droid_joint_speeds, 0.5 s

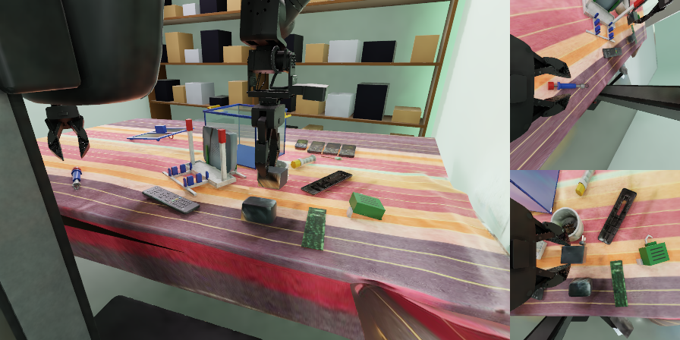R joints 60 -138 -24 -137 103 -44 12, 233 -257 70, 0 0 -100, -100 9 0, 47. L joints 76 119 12 -83 15 -56 -34, 165 311 71, -47 -55 -69, -76 65 0, 40. Camera -361 -415 321, 88 28 -38, 31 -95 0

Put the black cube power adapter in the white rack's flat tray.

[0.05, -0.27, -0.16, 0.00, -0.28, -0.01, 0.11, 0.96, 0.00, 0.00, 0.00, 0.00, 0.00, 0.00, 0.00, 0.57]
